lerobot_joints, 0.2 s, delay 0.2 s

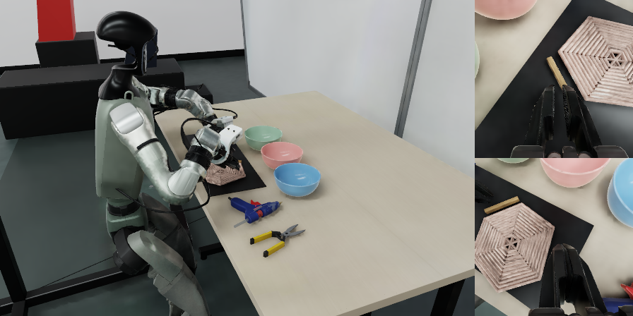R joints -34 -45 15 -33 98 69 -47, 275 -68 71, 59 39 -70, 54 -84 -2, 0. L joints -37 63 -34 -12 -47 41 -29, 295 97 31, 35 -63 -69, -84 -53 5, 10. Camera 7 -1029 628, 24 85 -47, 96 -28 -1
{"right_j1.pos": -33.6, "right_j2.pos": -45.0, "right_j3.pos": 15.1, "right_j4.pos": -33.0, "right_j5.pos": 97.8, "right_j6.pos": 69.5, "right_j7.pos": -46.8, "right_grip.pos": 0, "left_j1.pos": -37.2, "left_j2.pos": 62.8, "left_j3.pos": -34.2, "left_j4.pos": -11.6, "left_j5.pos": -47.2, "left_j6.pos": 41.3, "left_j7.pos": -29.2, "left_grip.pos": 12}

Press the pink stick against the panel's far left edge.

{"right_j1.pos": -38.0, "right_j2.pos": -37.6, "right_j3.pos": 24.9, "right_j4.pos": -33.3, "right_j5.pos": 99.4, "right_j6.pos": 69.8, "right_j7.pos": -54.4, "right_grip.pos": 0, "left_j1.pos": -42.9, "left_j2.pos": 58.3, "left_j3.pos": -39.9, "left_j4.pos": 11.2, "left_j5.pos": -34.3, "left_j6.pos": 16.9, "left_j7.pos": -53.6, "left_grip.pos": 8}
